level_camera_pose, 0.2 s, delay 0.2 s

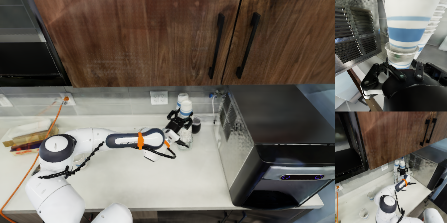R 104 718 762, 59 -27 76, -78 3 62, 75. Camera 1043, 0 69 72, 100 1 0
R526679441559473576422503562075

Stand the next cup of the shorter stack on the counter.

R526668440561475575422500563075
